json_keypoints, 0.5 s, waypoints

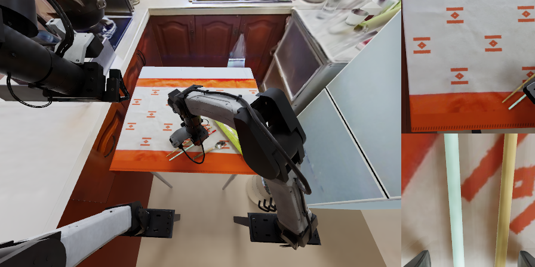R 309 65 17, -1 -4 -100, 79 62 -3, 51. L 275 271 310, 46 -1 -89, -1 -100 1, 98. Camera 31 26 558, 49 3 -87, 4 -100 -2
{"right": {"points": [310.2, 68.9, 136.6, 281.0, 42.6, 17.7, 336.9, 86.5, 15.6]}, "left": {"points": [219.4, 272.4, 416.7, 274.5, 212.3, 310.6, 275.1, 330.5, 309.9]}}

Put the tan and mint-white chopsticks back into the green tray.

{"right": {"points": [310.8, 69.4, 133.6, 282.8, 44.2, 14.2, 338.6, 88.1, 13.0]}, "left": {"points": [219.3, 272.4, 416.8, 274.4, 212.3, 310.7, 275.0, 330.5, 310.0]}}
